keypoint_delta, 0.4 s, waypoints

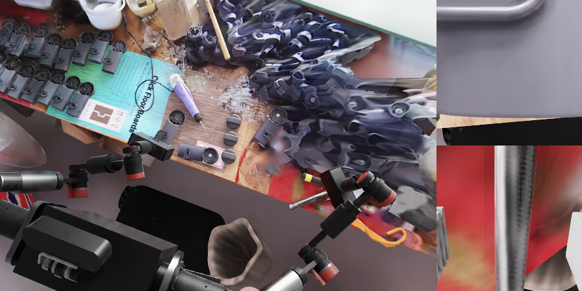R 397 1230 139, -9 100 -3, 35 0 -94, 43. L -220 1227 331, 15 94 31, 90 1 -44, 54. Camera 1304, 0 97 26, 100 0 0

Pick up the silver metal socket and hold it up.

R507521501502500496499500505 L501516501464500517538501480
